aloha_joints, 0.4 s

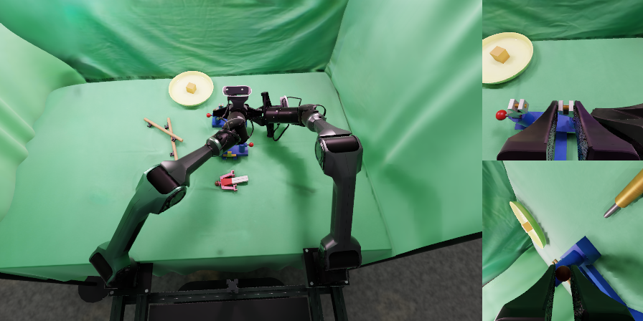R joints 1 133 -91 83 50 1, 519 -105 63, 38 78 -50, -64 -17 -75, 16. L joints -46 139 -120 56 47 -76, 517 -49 117, 80 2 -60, 0 -100 -3, 19. Camera -89 -36 883, 45 -2 -89, -3 -100 1
[-0.799, 2.421, -2.099, 0.979, 0.818, -1.335, 0.19, 0.023, 2.320, -1.586, 1.447, 0.880, 0.012, 0.16]

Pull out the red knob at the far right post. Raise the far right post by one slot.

[-0.799, 2.417, -2.099, 0.979, 0.821, -1.336, 0.06, 0.009, 2.315, -1.581, 1.440, 0.889, 0.004, 0.06]
